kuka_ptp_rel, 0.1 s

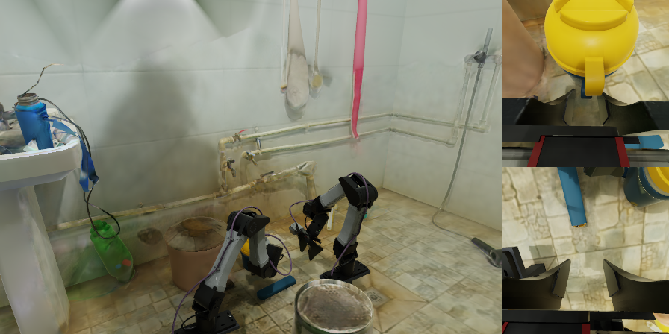R joints -1 76 32 -44 -35 -86, 183 -247 112, 4 57 -82, 100 -8 0, 68. L joints -68 131 49 50 -50 -25, 273 -47 52, 92 -22 -34, -24 -97 -1, 46. Camera -817 584 958, 83 -45 -32, -48 -88 0

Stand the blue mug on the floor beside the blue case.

R: GRIP(68.0)
L: PTP_REL {A1 -1.80, A2 -2.48, A3 -1.74, A4 -2.25, A5 -1.42, A6 -1.59}
L: GRIP(46.1)
